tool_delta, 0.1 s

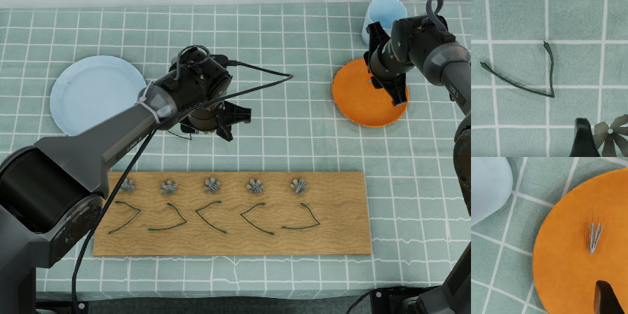R 277 781 441, 8 97 25, 30 21 -93, 17. L -33 777 333, 1 99 11, 100 0 -4, 31. Camera 847, 2 94 34, 100 -2 0

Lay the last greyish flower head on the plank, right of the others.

R509494499499501508501 L468580497493501542489
